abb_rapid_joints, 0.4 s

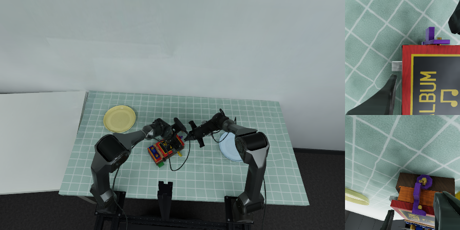R joints 18 117 -68 53 53 36, 317 -48 51, -12 63 -77, -87 -45 -22, 0. L joints -41 106 -67 -6 39 14, 292 27 68, 16 -22 -96, -81 -59 0, 99. Camera -141 30 1025, 53 1 -85, 6 -100 3
T_ROB_R: MoveAbsJ [18.2,117.1,-67.7,53.4,52.7,35.7], vmax, fine, tool0;
T_ROB_R: g_MoveTo 0.0;
T_ROB_L: MoveAbsJ [-40.6,106.0,-66.8,-5.6,38.9,14.4], vmax, fine, tool0;
T_ROB_L: g_MoveTo 99.1;

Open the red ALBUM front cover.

T_ROB_R: MoveAbsJ [19.0,117.6,-67.2,54.1,51.2,35.1], vmax, fine, tool0;
T_ROB_L: MoveAbsJ [-40.6,106.9,-65.9,-5.6,37.8,14.0], vmax, fine, tool0;
T_ROB_L: g_MoveTo 99.8;
